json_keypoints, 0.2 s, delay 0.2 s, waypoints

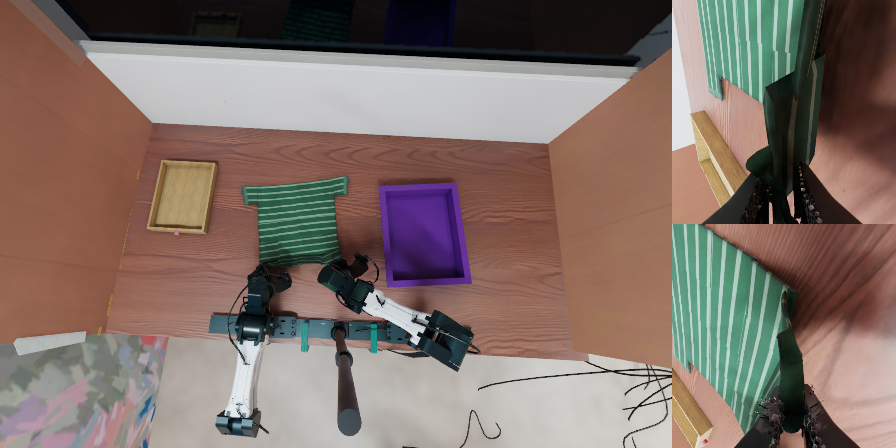R 219 32 87, 56 28 -78, -68 -40 -62, 11. L 192 278 77, 75 17 -64, -62 -15 -77, 12. Camera 73 19 1164, 26 1 -97, 4 -100 0
{"right": {"points": [152.4, -1.3, 181.2, 229.7, 38.0, 96.8, 208.5, 25.5, 77.4]}, "left": {"points": [102.5, 257.4, 153.6, 182.4, 275.7, 64.5, 202.1, 280.6, 88.9]}}

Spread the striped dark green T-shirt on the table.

{"right": {"points": [150.9, -1.4, 180.0, 225.5, 35.4, 93.0, 212.0, 27.6, 80.4]}, "left": {"points": [102.3, 257.7, 151.5, 185.0, 277.3, 66.3, 197.6, 280.4, 81.5]}}
